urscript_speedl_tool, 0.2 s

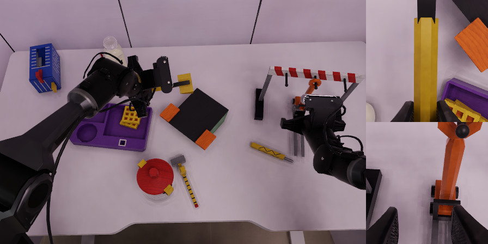R 288 724 384, 3 56 82, 100 3 -6, 35. L -112 691 431, 16 89 42, 16 40 -90, 14. Camera 850, -3 90 44, 100 3 0

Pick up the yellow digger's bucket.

speedl(in_tool([-0.007, -0.103, -0.074, 0.44, 0.13, -0.02]), a=5) # right
rq_move(152) # right
speedl(in_tool([0.017, 0.041, -0.067, 0.13, 0.02, 0.40]), a=5) # left
rq_move(255) # left
